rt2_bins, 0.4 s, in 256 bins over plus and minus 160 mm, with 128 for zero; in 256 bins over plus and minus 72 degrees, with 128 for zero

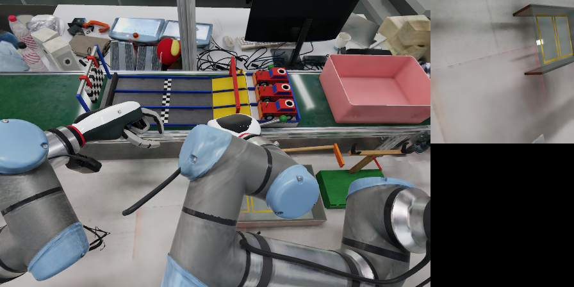R 505 -81 230, -14 35 -93, 99 3 -14, 20, tips -21 119 192, -19 155 193, -17 126 121, -38 126 106, -58 118 91. L 544 76 273, -20 -82 -54, 98 -16 -11, 31, tips 8 112 194, 4 158 195, 8 123 121, 30 123 107, 51 116 93. Camera 183 -26 823, 52 -8 -85, -7 -100 5

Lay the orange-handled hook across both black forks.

0 130 40 138 132 128 128 255 128 128 128 128 128 128 128 128 128 128 128 128 128 128 128 195 120 177 105 127 136 130 128 126 129 128 130 129 128 128 128 128 128 128 128 128 128
